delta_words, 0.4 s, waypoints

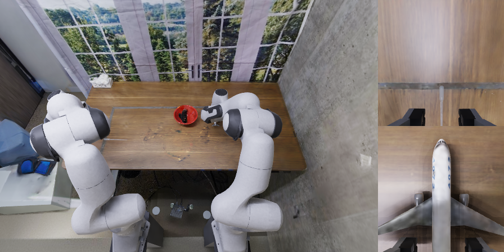R 187 1104 774, 0 100 0, 100 0 1, 45. L -582 975 632, 18 98 -1, 2 1 100, 32. Camera 1125, 1 83 55, 100 -1 0

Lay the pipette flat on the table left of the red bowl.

R up 26 tipaway 0 close 1 L right 18 down 18 tipaway 0 open 2
